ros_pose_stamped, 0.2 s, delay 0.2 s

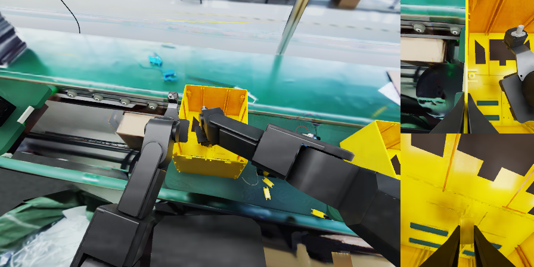R 517 -6 39, -5 1 -100, 20 -98 -2, 16. L 522 107 153, 54 -8 -84, -14 -99 0, 3. Base. Camera 217 27 667, 48 0 -88, -1 -100 -1
right_pose: {position: {x: 0.5169, y: -0.0057, z: 0.0394}, orientation: {x: -0.995, y: -0.102, z: 0.023, w: 0.005}}
right_gripper: {position: 0.0163}
left_pose: {position: {x: 0.5217, y: 0.1067, z: 0.1535}, orientation: {x: 0.956, y: -0.067, z: 0.286, w: 0.023}}
left_gripper: {position: 0.0030}
base: {forward: 0.0000, left: 0.0000, turn_left: 0.000}

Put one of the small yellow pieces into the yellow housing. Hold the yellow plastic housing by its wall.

right_pose: {position: {x: 0.5157, y: -0.0069, z: 0.0349}, orientation: {x: -0.994, y: -0.101, z: 0.027, w: 0.000}}
right_gripper: {position: 0.0112}
left_pose: {position: {x: 0.5215, y: 0.1067, z: 0.1537}, orientation: {x: 0.956, y: -0.067, z: 0.286, w: 0.023}}
left_gripper: {position: 0.0000}
base: {forward: -0.0002, left: -0.0001, turn_left: -0.001}
